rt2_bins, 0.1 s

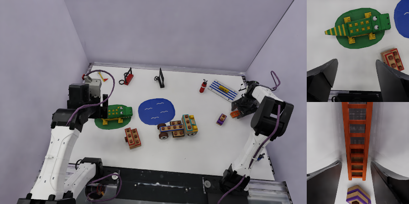R 415 -447 21, 10 -23 -97, -92 -39 -1, 52. L 238 311 231, 70 1 -71, 1 -100 -1, 73. Camera -135 50 882, 56 2 -83, 7 -100 3

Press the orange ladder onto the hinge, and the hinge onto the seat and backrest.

0 128 128 128 128 128 127 122 128 128 128 128 128 128 48
